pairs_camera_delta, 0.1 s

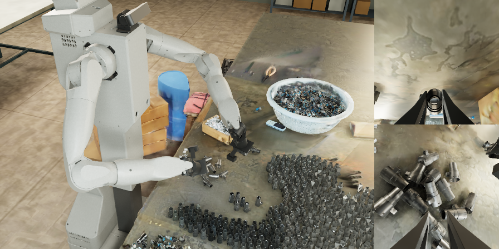R 75 211 1903, 40 14 90, 91 -18 -38, 24. L 291 144 2028, 27 56 78, -76 -37 53, 19. Camera 1310, 0 -83 -56

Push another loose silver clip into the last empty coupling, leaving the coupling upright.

R: position x=-3 y=-29 z=+12 rotation rx=-5.0 ry=-6.0 rz=-7.1 grip=-1 | L: position x=+0 y=+0 z=+0 grip=-3
